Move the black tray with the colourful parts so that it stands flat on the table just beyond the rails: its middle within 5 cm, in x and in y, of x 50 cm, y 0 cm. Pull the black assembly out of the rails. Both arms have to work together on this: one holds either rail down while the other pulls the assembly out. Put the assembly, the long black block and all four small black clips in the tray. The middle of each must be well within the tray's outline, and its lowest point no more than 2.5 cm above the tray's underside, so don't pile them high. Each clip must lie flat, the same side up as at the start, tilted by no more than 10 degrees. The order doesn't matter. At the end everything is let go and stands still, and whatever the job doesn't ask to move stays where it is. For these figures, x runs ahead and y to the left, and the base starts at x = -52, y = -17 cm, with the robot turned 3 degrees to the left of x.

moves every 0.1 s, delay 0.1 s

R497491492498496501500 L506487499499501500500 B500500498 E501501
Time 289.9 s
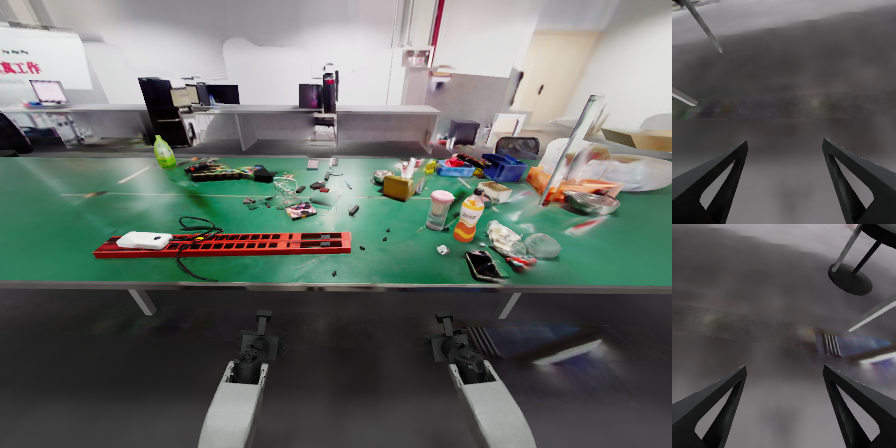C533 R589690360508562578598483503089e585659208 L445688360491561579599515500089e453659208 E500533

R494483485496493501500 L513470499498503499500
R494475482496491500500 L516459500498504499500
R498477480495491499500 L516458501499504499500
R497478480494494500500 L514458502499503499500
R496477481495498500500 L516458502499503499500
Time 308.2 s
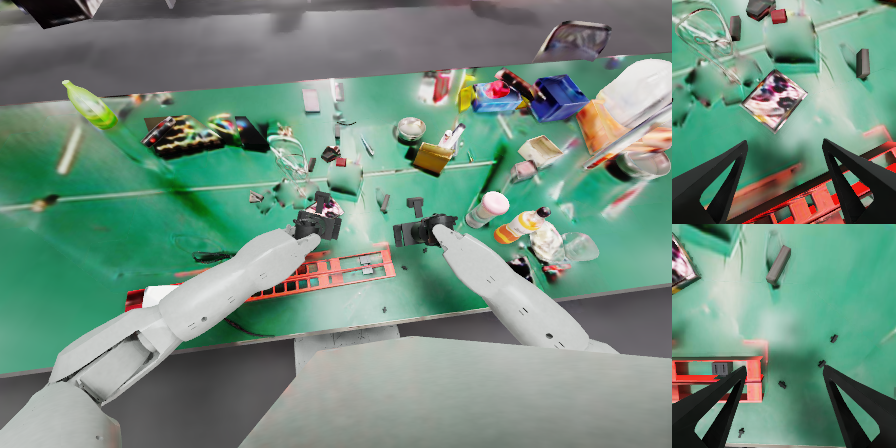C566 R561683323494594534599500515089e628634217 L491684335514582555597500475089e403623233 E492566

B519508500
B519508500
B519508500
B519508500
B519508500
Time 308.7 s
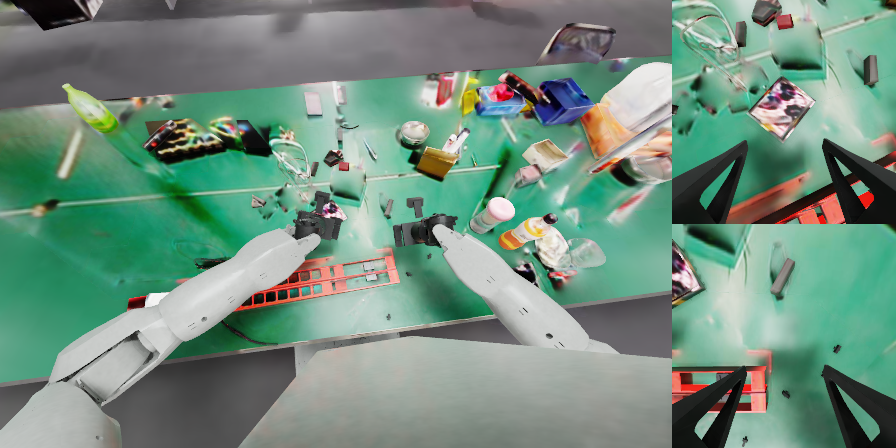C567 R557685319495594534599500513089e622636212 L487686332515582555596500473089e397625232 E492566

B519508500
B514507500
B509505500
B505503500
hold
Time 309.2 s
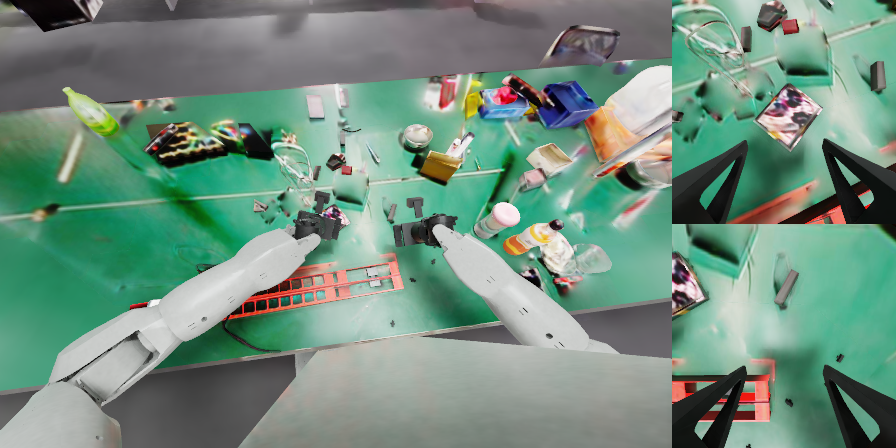C566 R561681326495594534599500513089e626632219 L491682339515582555596500473089e401621239 E492566

hold
hold
hold
R510502494501493500460 L498503501501494500460
R519506488501486501460 L497507502502488501460
R532509485502482499460e575438518 L499511500501485500460
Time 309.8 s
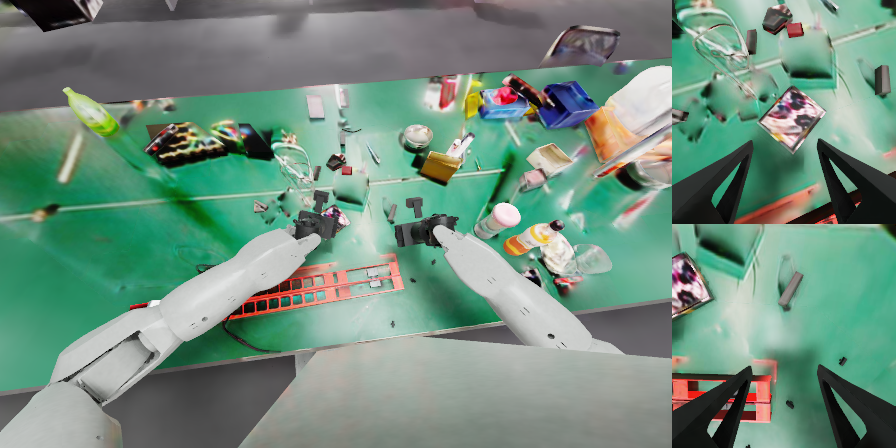C566 R562682325490593534598503521055e631628220 L489681341509581559598502482056e404623238 E492566

R538511482502480498479e579426525 L502514497500486499474
R537511480502477500500e578417529 L501513497500486499490e526521483
R543511478502474500500e575410529 L498511500501486499500e529522481
R549511478503471500500e571406530 L500514497501485499500
R553512476503468500500e565404528 L503517494500486499500
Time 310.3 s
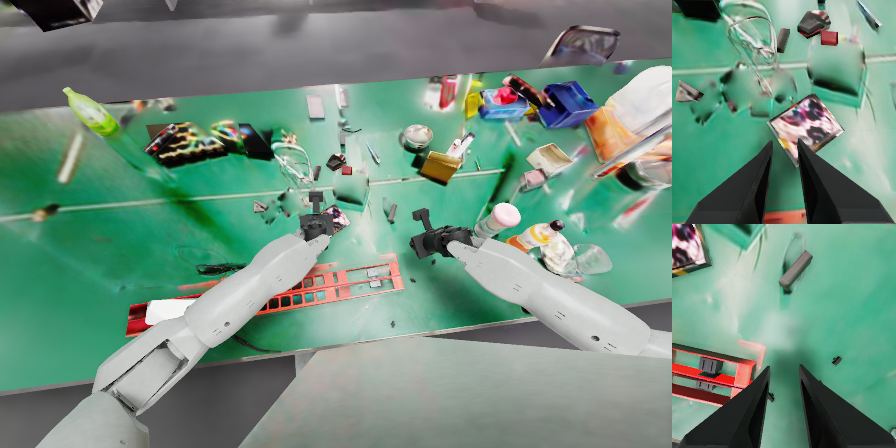C566 R570686319483593534592503539034e651610224 L486687343494579561600502507029e417633231 E492566

R556514473503466500500e558406524 L504517494500485499500
R559516470502465499500e551410521 L504518493500485499500e583533452
R559519470502464499500e542420517 L503520492500482499500e590528454
R556519472502465499500e532433514 L503522491500482498500e588521461
R547515478501473498500e522450509 L503518492500485498500e573514469
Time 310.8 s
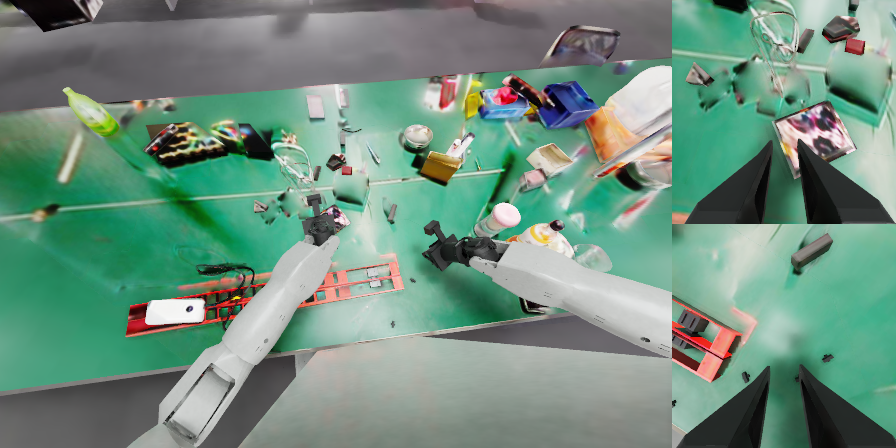C566 R581692311469591529573503568034e664591229 L485691344482577562596502527029e441644217 E492566

R534516487501480498500e511473506 L502516492499486499500e564508477
R516513499501488499500 L504514493499489499500e554504483
R500510505502492501500 L506510495500492498500
R495508503501493502500 L506506497500494498500
R498506501500496501500 L501503499500496500500e529498493
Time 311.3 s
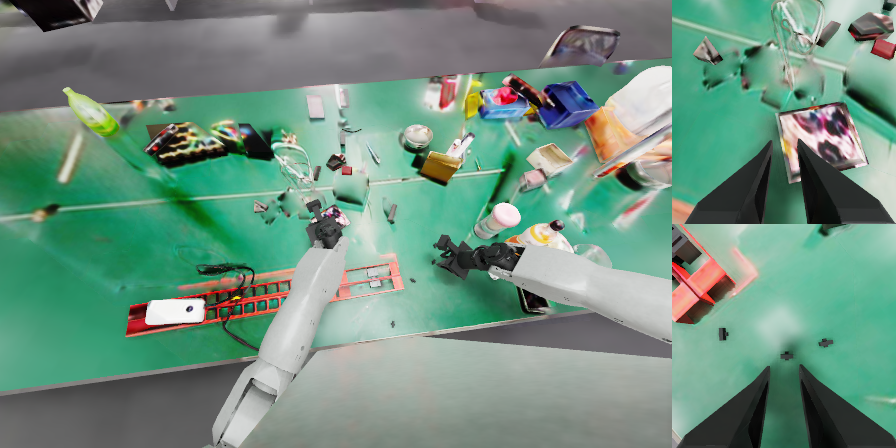C566 R590700307465591522554501584034e668583232 L486696342473577558591500542029e462647209 E492566

R500505502 L498504500e531498492
R498504502 L505507497
R497505501 L512510495
R498507500 L503508497e519497494
R498505500 L499506499e522497494
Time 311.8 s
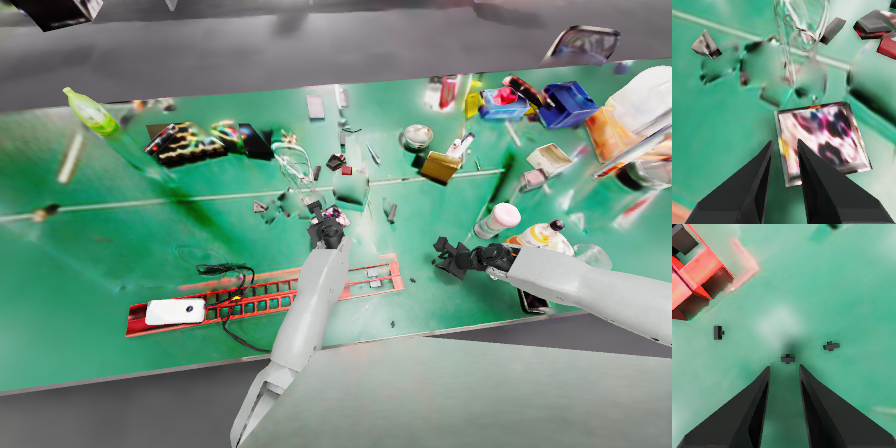C566 R591703307465591522554501584034e667586232 L484698343471576559590501543029e471647208 E492566

R498502501 L502505496
R497499501 L510502497
R498498501 L503500498
R498498501
R498498501
